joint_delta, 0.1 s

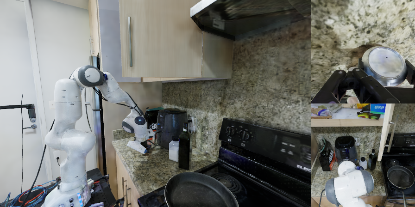R joints 38 2 -32 -150 79 156 -92, 470 76 40, 31 42 -85, -45 86 26, 63. Camera -45 -742 539, 62 78 -13, 78 -62 -1

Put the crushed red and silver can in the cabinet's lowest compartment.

R498464498487442509549460
